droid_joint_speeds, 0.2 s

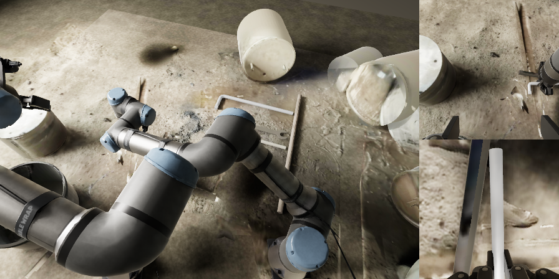R joints -30 -146 -52 -72 90 150, 527 341 26, 0 -1 -100, -100 1 0, 14. L joints -24 -66 -102 -89 64 63, 375 534 435, 48 1 -88, 0 -100 -2, 88. Camera -124 4 996, 56 -2 -83, -1 -100 1

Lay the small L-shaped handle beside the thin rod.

[0.00, 0.02, 0.03, -0.04, 0.00, 0.00, 1.00, 0.00, 0.00, 0.00, 0.00, 0.00, 0.00, 0.00]
